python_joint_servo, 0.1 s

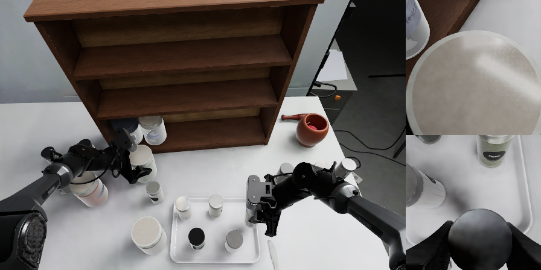R joints 21 86 -42 34 49 -85, 221 -146 100, 1 43 -90, 97 -22 -10, 42. L joints 5 105 -63 -53 39 95, 409 184 95, 33 -58 -74, -86 -50 1, 80. Camera 9 -3 778, 58 -2 -81, -6 -100 -2
right.servo_j([0.370, 1.501, -0.730, 0.591, 0.858, -1.484])
right.gripper.move(0.042)
left.servo_j([0.080, 1.830, -1.093, -0.931, 0.677, 1.661])
left.gripper.move(0.080)

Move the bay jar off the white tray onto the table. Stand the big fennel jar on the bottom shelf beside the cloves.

right.servo_j([0.362, 1.387, -0.699, 0.517, 0.842, -1.209])
right.gripper.move(0.000)
left.servo_j([-0.059, 1.825, -1.156, -0.792, 0.621, 1.391])
left.gripper.move(0.038)
